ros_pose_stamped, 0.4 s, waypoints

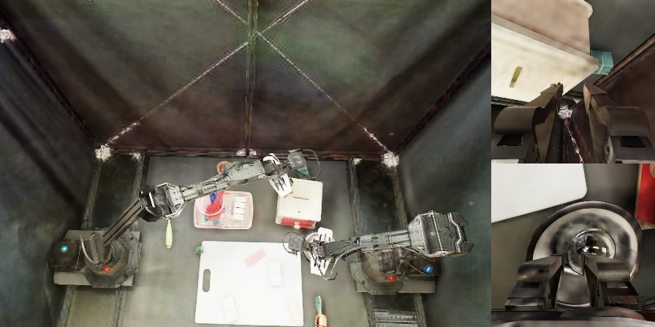R 34 -260 35, 16 -5 -99, 96 -23 17, 18. L 270 -148 138, 23 -54 -81, 92 40 0, 20. Camera -219 11 1253, 44 0 -90, 2 -100 2
right_pose: {position: {x: 0.0341, y: -0.2596, z: 0.0351}, orientation: {x: 0.783, y: 0.616, z: 0.049, w: 0.069}}
right_gripper: {position: 0.0176}
left_pose: {position: {x: 0.2696, y: -0.1480, z: 0.1382}, orientation: {x: 0.519, y: 0.796, z: -0.172, w: 0.259}}
left_gripper: {position: 0.0205}

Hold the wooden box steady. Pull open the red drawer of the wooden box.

right_pose: {position: {x: 0.0363, y: -0.2480, z: 0.0980}, orientation: {x: 0.815, y: 0.569, z: 0.080, w: 0.075}}
right_gripper: {position: 0.0174}
left_pose: {position: {x: 0.2696, y: -0.1479, z: 0.1380}, orientation: {x: 0.519, y: 0.796, z: -0.171, w: 0.258}}
left_gripper: {position: 0.0204}
